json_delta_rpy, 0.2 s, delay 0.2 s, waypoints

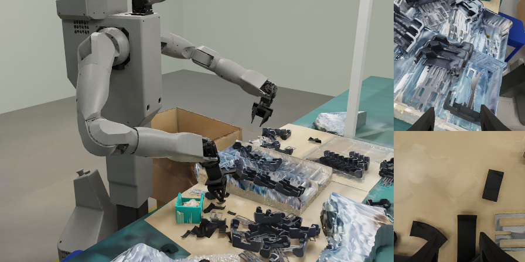R 515 -198 50, 29 6 -95, 9 -100 -4, 36. L 537 310 203, -14 -81 -56, -96 -4 29, 41. Camera 957 -1721 909, -32 88 -34, 94 34 0

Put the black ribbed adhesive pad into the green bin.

{"right": {"position": {"x": 10.4, "y": -6.4, "z": -5.1}, "rotation": {"roll": -0.1, "pitch": -0.9, "yaw": -0.6}, "grip": 0.41}, "left": {"position": {"x": -0.2, "y": 0.0, "z": -0.1}, "rotation": {"roll": 0.1, "pitch": 0.2, "yaw": 0.1}, "grip": 0.46}}
